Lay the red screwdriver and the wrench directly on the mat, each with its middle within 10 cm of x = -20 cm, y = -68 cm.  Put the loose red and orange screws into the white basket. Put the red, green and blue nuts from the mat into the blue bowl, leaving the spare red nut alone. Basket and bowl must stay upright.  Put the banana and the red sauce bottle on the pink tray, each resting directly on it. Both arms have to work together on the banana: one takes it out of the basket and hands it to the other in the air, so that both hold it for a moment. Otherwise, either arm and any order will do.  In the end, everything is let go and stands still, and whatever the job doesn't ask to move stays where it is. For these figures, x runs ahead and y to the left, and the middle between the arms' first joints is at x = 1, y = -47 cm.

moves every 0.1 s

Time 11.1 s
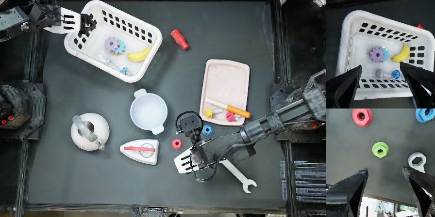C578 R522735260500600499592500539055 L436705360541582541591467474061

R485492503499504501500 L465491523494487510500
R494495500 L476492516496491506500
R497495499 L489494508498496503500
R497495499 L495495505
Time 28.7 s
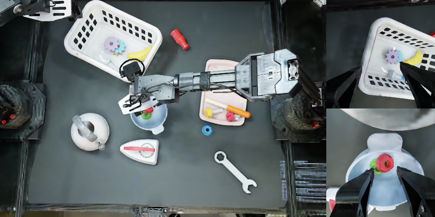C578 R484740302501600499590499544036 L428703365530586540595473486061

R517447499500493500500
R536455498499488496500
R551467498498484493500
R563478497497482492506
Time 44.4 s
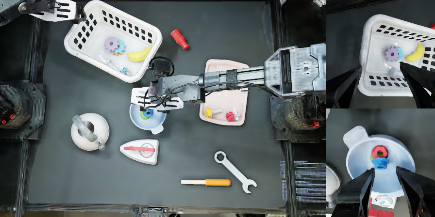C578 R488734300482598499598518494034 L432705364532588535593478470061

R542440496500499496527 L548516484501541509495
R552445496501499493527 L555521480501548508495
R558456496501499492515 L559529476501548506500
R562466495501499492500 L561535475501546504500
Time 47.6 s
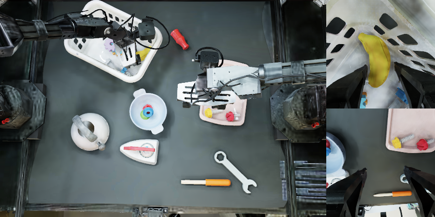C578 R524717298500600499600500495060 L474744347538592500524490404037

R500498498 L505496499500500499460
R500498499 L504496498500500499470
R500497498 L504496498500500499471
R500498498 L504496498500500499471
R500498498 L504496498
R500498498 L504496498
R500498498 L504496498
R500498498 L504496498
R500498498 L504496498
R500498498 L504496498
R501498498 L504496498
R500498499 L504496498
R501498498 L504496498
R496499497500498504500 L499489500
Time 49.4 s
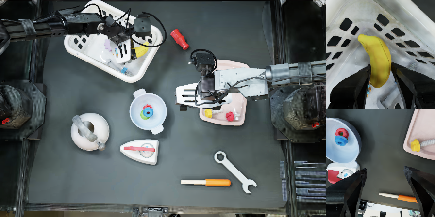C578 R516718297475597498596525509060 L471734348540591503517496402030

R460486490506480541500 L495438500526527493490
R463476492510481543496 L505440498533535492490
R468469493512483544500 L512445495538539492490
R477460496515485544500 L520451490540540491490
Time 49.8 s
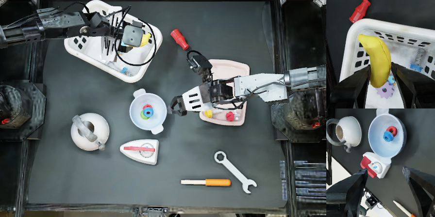C578 R503710295431572498567566534057 L473716349552583519476536410030

R484454499517487544500 L524456487541540491490
R494453499518490540500 L527459480541540491490
R501454502517494537500 L527460475541539491490
R505465503511499526500 L526459467541538490490
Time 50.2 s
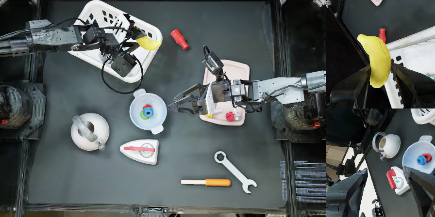C578 R500695296406533499527579555056 L481703344571565526446574461030

R505476502508500518500 L525459462541537489490
R503488500504500509500 L522458454542537488490
R501495499502499504500 L519459448542536487490
R500498498 L513465439543536485490
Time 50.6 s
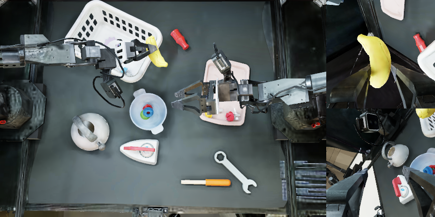C578 R501690297403522501518578559056 L489690329589543517454583532030

R499499498 L509472434543536484490
L502488435538531484490
L499500437534528484490
L496504451524520487490
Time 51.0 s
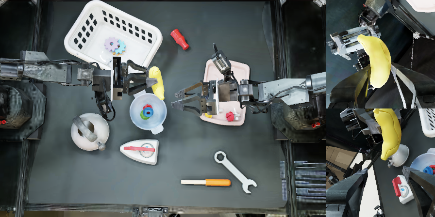C578 R501690297402522501518578560056 L491686308597522496490559580030

L495505464516514490490
L496504480507508495490
L498503491502503498490
L499502496
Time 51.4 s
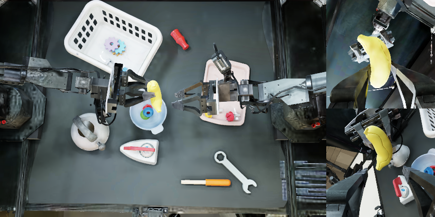C578 R501690297402521500517578560056 L490686302598517489501550587030

L499503496
L499503496
L499503496
L499502496
L499502496
L499502496
L499503496
L499501496
L499502496
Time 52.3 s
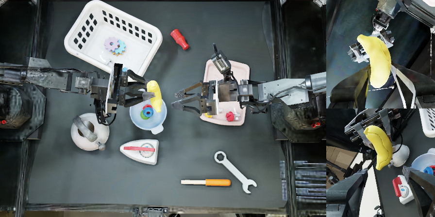C578 R501690297402522500518578560056 L490687302598517489501550587030

L500502497
L500500498
L499502498
L499502497
L500501498
L499502498
L500501498
L500501498
L500501498
L500501498
L500501498
R497503501500501502500 L499501498
R494506501499502504500 L500500498
R486505500499502506500 L499501497
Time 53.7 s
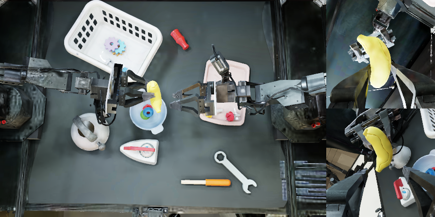C578 R499691297402519501516579559056 L490687302598517489501550587030

R481501501499502508500 L500501498
R477499503500501506500 L500501498
R475497505500501504500 L500501497
R478497505 L500501497
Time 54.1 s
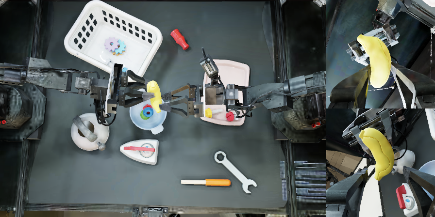C578 R492693296401514502512580559056 L490687302598517489501550587030

R481496505 L500501498
R486497504 L499501498
R490495503 L500501498
R495495503500501502460 L500501498
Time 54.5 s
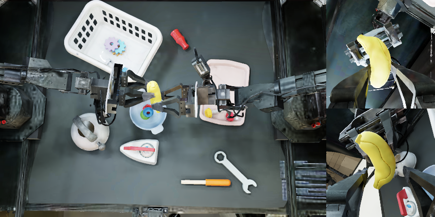C578 R488693297401514502513580559049 L490687302598517489501550587030

R497495503500501502460 L500501497
R498494503500501502460 L499501498
R498495503500501501470 L500500498
R498496503500501501470 L500500498
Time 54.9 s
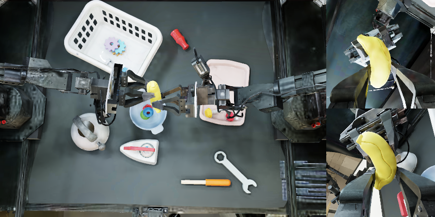C578 R488693296401514502512580559029 L490687302598517489501550587030

R498496503500501501471 L500501498
R498496503 L500500498
R498495504 L500501497
R499494504 L500501498
R498495503 L500500497
R498495504 L500501498
R498495504 L500500498
R499495503 L500500498
R498495504 L500501498
R499496504 L500500497
R498495503 L500500497
R498495504 L500500498499501500532
R498495503 L500500497499501500532
R498495503 L500500498499500500526
R499495503 L500500498498500500507
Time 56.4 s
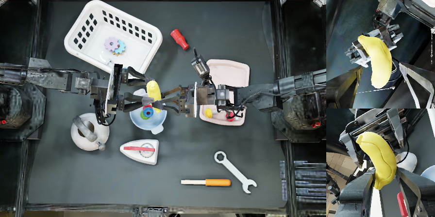C578 R488693297401514502512580558029 L490687302598517489501549587060

R499495503
R499495503
R498494503 L500500498
R499495503 L500501498
R498494503
R503490501501499499490 L494496502
R507483499502498497490 L489491505498499499500
R519487501504496490490 L475488507
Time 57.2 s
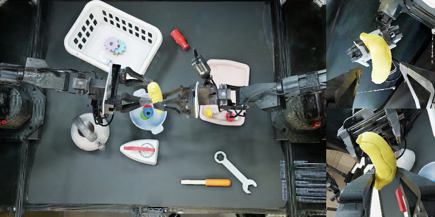C578 R490693295402519500515579560029 L488686301598517488502550587060

R530494503506496483490 L464487509499499499500
R541513515509498475490 L455490509
R549530523513500470490 L451493508
R553541534515503468490 L457499510499497503500
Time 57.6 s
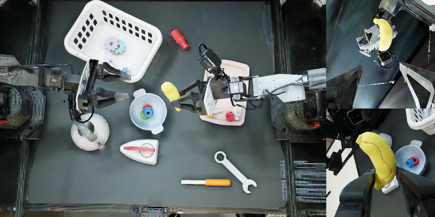C578 R503700300413548501536563569029 L472682303598516488502551586060

R555544540515504467490 L464502514499493505500
R556542544514505467490 L476502521497488509500
R557542545513505467490 L486500526494483512500
R556539543510504467490 L488503527490480517500
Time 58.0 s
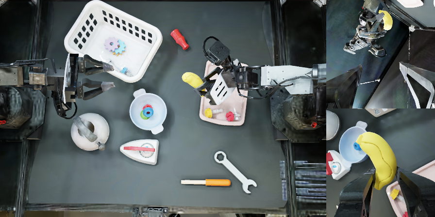C578 R523715314439578515558531576029 L464683311596527503482553583060

R557538541507503466490 L487503522486479520500
R557539536501501465490 L480507511483482524500
R557539531497500465490 L474510502481484526500
R550540522492498469490 L465511486479489528500
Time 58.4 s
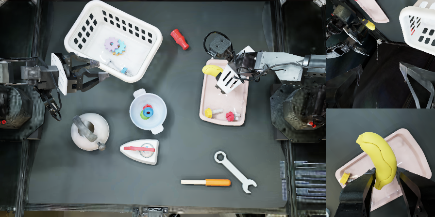C578 R543730326477596517563501578029 L455686315581556516449556565060

R544541514488497473490 L458511476479493529500
R533542507487498481490 L455507469481497527500
R526542502488499486490 L455504467483500525500
R515531499492500493490 L466501473487502519500
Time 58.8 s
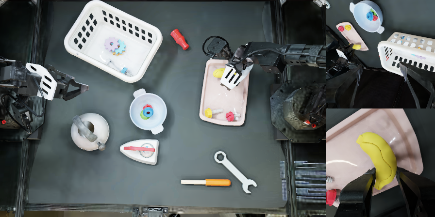C578 R554744329499600503558498581029 L440689305559581504429549551060

R509519498496501496490 L476499479491502513500
R505508499498502499526 L488499489495501507500
R504504499499501499526 L496499494498501503500
R504503499499501499521 L500498497
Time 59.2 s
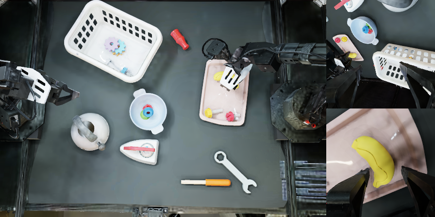C578 R555747329501600502558498581052 L435689302552585499426546549060

R505502498 L501498498
R504501498 L502497498
R504501499 L502497498
R504500499 L502498498
R504500499 L502498498
R504500499 L502498498
R504500499 L501498499
R505501499 L501498499
R504500499 L502498499
R503500499 L502498498
R503500499 L502498498
R503500499 L502498498
R503500499 L502498499
R504500498 L502499499
R503500499 L502499499
R503500499 L502498498
R504500499 L502498498
R503500499 L502498498
R503500499 L502498499
R504500499 L502499499
R503500499 L501499499
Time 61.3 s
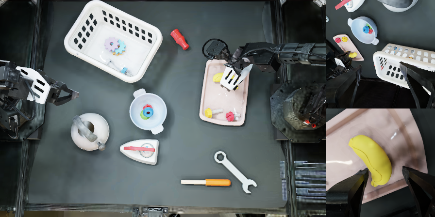C578 R555748329501600501558498581054 L435688302552585499426546549060

R503500499 L501499499
R503500499 L501499499
R499491499500500501500
R494482498500498502500 L501499499
R490472489498489502500 L502500499
R487466479495481502500
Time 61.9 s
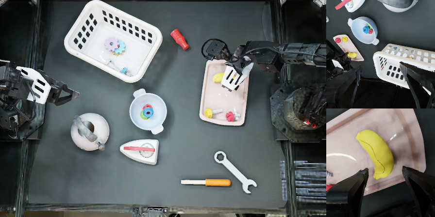C578 R554743326502600499551500586054 L435688302552585499426546549060

R485465461490468503500
R484465448486458504500
R486474443484457505500
R490482442484460505500
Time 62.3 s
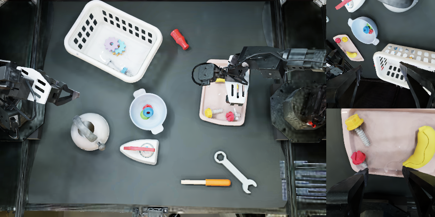C578 R550734309503599483503517599054 L435688302552586498426546549060

R497493455487471503500
R501500466490481502500
R501501482495492501500
R502502491497497500500
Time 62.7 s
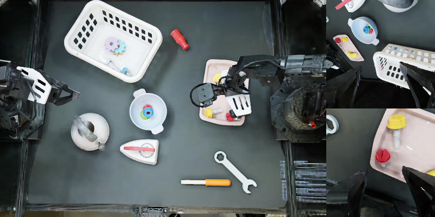C578 R549733299505597475480526595054 L435688302552586498426546549060

R502501495
R502501497
R502501497
R502500497
R503501497
R502500498
R503501497
R502500498
R502501498
R502500497
R502500497
R502500498
R502508495499501499500
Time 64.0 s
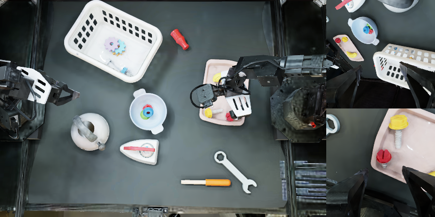C578 R549734299505597474480526594054 L435688302552586498426546549060

R502516493500503499500
R504529489500504499500
R506538486500504498500
R506530489499503499500
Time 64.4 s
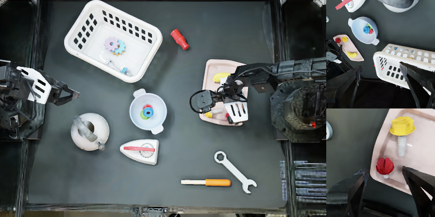C578 R550743296504597475483525595054 L435688302552586498426546549060

R505519493
R503508496499501499460
R503504498500500499460
R503501498500500499460
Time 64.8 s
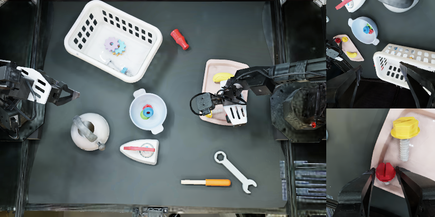C578 R550746295504597475484526595032 L435688302552586498426546549060

R503501497499500499468
R503501497499500499468
R503501498499500499468
R503501498
R503501497
R503501497
R503501498
R503501497
R503500498
R503500498
R503501498
R503501497
R503501497
R500493501500501500490
R495484505500502502490
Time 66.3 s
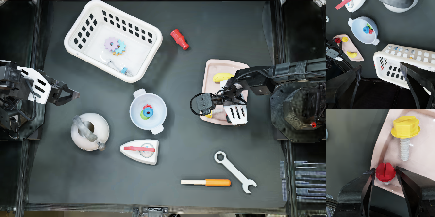C578 R550746295504597475483526595032 L435688302552585498426546549060

R488466512501502502490
R481452518502503503490
R472442524503505504490
R463436529504507505490
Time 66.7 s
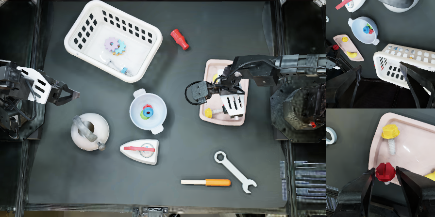C578 R544731302502597477487523596032 L435688302552585498426546549060

R453439533505509505490
R447444536506510505490
R441455536506512506490
R437463536506513507490
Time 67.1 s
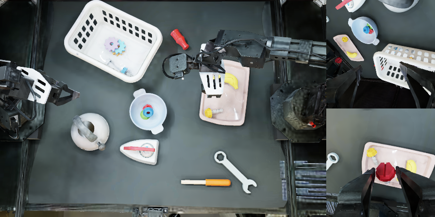C578 R525714314493599485498515599032 L435688302552585498426546549060

R433470535507514508490
R432473535507514509490
R431474534507515510490
R433474535506515511490
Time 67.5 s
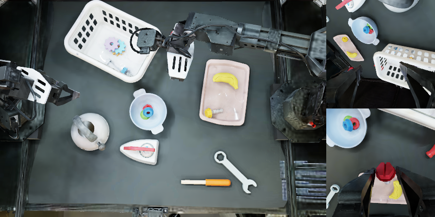C578 R501706325483598495514507599032 L435688302552585498426546549060

R435475534506516512490
R437476536506516512490
R440483536505516513490
R443489535505516513490
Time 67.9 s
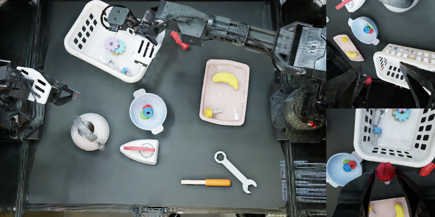C578 R479703337471596505532504595032 L435688302552585498426546549060

R450506532505515513490
R456517528504513513490
R469531520503509509490
R480539514502506506490
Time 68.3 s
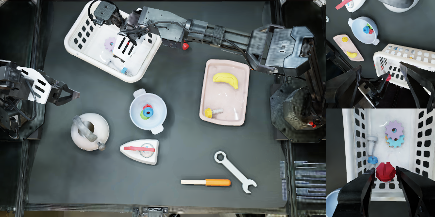C578 R465715344463592513544505590032 L435688302552585498426546549060

R490539508501503504490
R496539504500502503490
R498531503
R498524504
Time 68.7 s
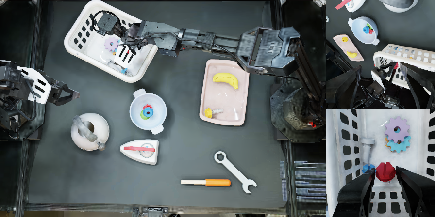C578 R464732345462592514545505589032 L435688302552585498426546549060

R498512503
R498504504
R499496503500501502514
R500493503500501502514
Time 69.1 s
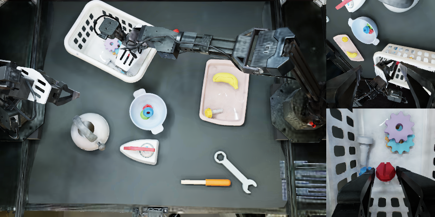C578 R463737345462592514545505589038 L435688302552585498426546549060

R499490502501501502512
R499489503
R499490503
R499489502
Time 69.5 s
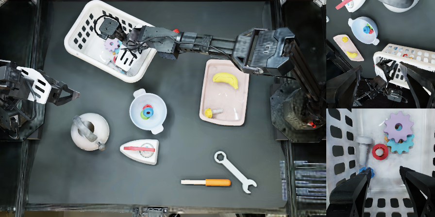C578 R463737346462592514545504589045 L435688302552585498426546549060

R499489503
R499488503
R499489502
R498489502
R499489502
R499489502
R499489503
R498489502
R499489503
R498489502
R496474501500501504500
R494461501501500505500
R497444499501499505500
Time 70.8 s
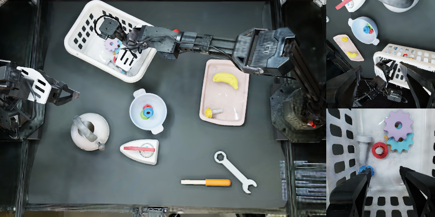C578 R464735345463592514545505589045 L435688302552585498426546549060

R500428497501498505500
R514421489500496502500
R527420482499493498500
R540428473497489495508
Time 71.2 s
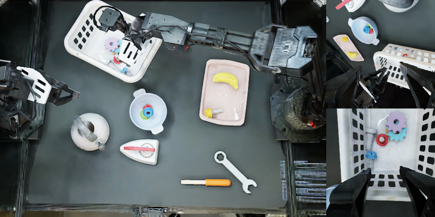C578 R471716341467594510540504592047 L435688302552585498426546549060

R550439469496487493508
R557458465495486492505
R560472462495486492500
R560489460494485492500
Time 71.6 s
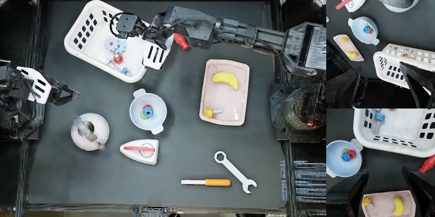C578 R491706330478597499524506597054 L435688302552585498426546549060

R560502458493485492500
R557518457493486493500
R554527458493487494500
R553536459493488495500
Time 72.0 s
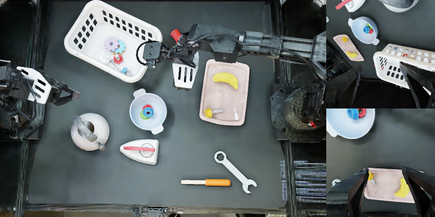C578 R511715316490599488508513599054 L435688302552585498426546549060

R552539460493488495500
R550538463494490495500
R547534466494491496500
R535524475495494497500
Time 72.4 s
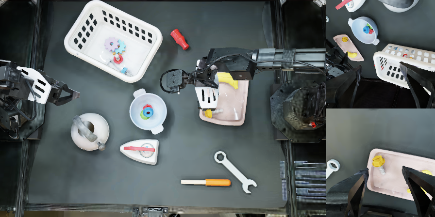C578 R528729304499598480497520598054 L435688302552585498426546549060

R525516483496496498500
R513507490498498499500
R506501494
R503498495
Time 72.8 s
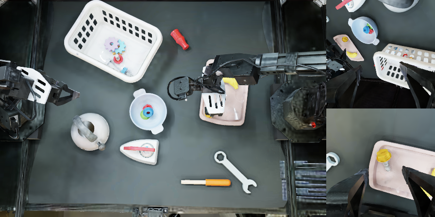C578 R533733302501598478495522598054 L435688302552585498426546549060

R501497497
R501497497
R501497498
R500497498
R500497498
R501497498
R501497497
R501497497
R500496497
R500497497
R501507496499499500500
R502517494498499499500
R503532491497499499500
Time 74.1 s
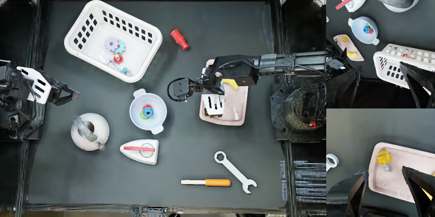C578 R532736301501597478494522597054 L435688302552585498426546549060

R505542488497499499500
R504533490
R505521492
R503509495499500499460
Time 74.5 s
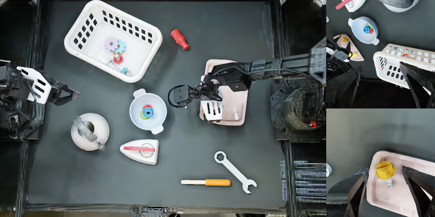C578 R533746299501597476494524597047 L435688302552585498426546549060

R502504497499499499460
R503502497499499499460
R503502497499500498470
R503502497499500498471
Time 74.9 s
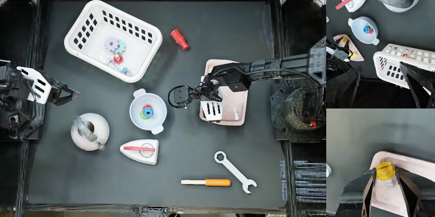C578 R533746299501597476494524597029 L435688302552585498426546549060

R503502497499499499471
R502502497
R503502497
R503502497
R503502497
R503502498
R502502497
R503502497
R502502498
R503502497
R502502497
R503502497
R492492505500501500490
R480482512502503502490
R466467523504505503490
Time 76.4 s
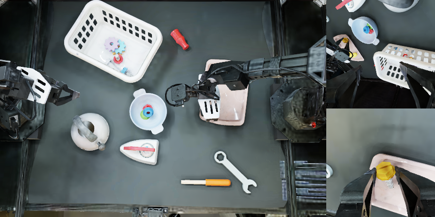C578 R529743301500597478495522597029 L435688302552585498426546549060

R458456532506506503490
R453446540508507503490
R452443545509508503490
R452443547510510503490
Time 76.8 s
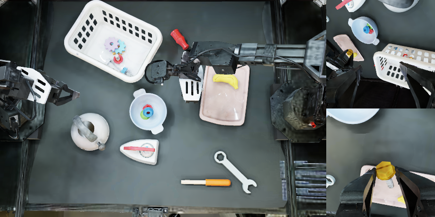C578 R513725314495599488503513599029 L435688302552585498426546549060

R452444549511512504490
R449452550512513506490
R447459550513514506490
R445469550513516507490
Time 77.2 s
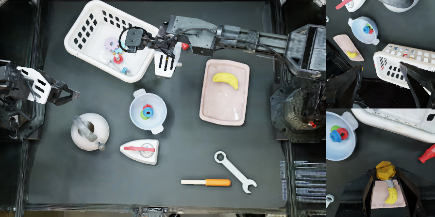C578 R495711331489599503519499598029 L435688302552585498426546549060

R444474550513517509490
R447477548513517510490
R450478547514517511490
R459484541512515510490
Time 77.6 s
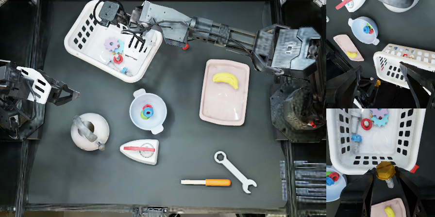C578 R477706347482596521539487591029 L435688302552585498426546549060

R468490535509513508490
R481511522505509503490
R491527514502506499490
R496540507499503496490
